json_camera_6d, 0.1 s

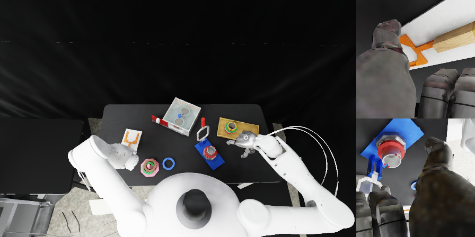R 329 168 1095, 1 44 90, 66 67 -33, 83, tips -53 -54 197, -49 -151 196, -18 -80 94, 2 -80 88, 23 -81 82. L -312 218 1242, 24 31 92, -96 -7 27, 84, tips -52 55 197, -52 153 196, -17 77 97, 3 78 91, 24 78 85. Camera 1295, -1 -45 -90
{"right": {"position": [0.329, 0.168, 1.095], "rotation": [0.747, -0.599, 0.288, 0.665, 0.668, -0.333], "gripper": 0.083, "thumb": [-0.053, -0.054, 0.197], "index": [-0.049, -0.151, 0.196], "middle": [-0.018, -0.080, 0.094], "ring": [0.002, -0.080, 0.088], "little": [0.023, -0.081, 0.082]}, "left": {"position": [-0.312, 0.218, 1.242], "rotation": [-0.150, 0.949, -0.278, -0.960, -0.073, 0.271], "gripper": 0.084, "thumb": [-0.052, 0.055, 0.197], "index": [-0.052, 0.153, 0.196], "middle": [-0.017, 0.077, 0.097], "ring": [0.003, 0.078, 0.091], "little": [0.024, 0.078, 0.085]}}

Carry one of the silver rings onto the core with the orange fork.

{"right": {"position": [0.329, 0.168, 1.095], "rotation": [0.748, -0.598, 0.289, 0.664, 0.669, -0.333], "gripper": 0.086, "thumb": [-0.052, -0.055, 0.197], "index": [-0.049, -0.150, 0.196], "middle": [-0.018, -0.080, 0.094], "ring": [0.002, -0.080, 0.088], "little": [0.023, -0.081, 0.082]}, "left": {"position": [-0.313, 0.218, 1.242], "rotation": [-0.150, 0.949, -0.278, -0.960, -0.073, 0.270], "gripper": 0.086, "thumb": [-0.052, 0.055, 0.197], "index": [-0.052, 0.153, 0.196], "middle": [-0.017, 0.077, 0.097], "ring": [0.003, 0.078, 0.091], "little": [0.024, 0.078, 0.085]}}
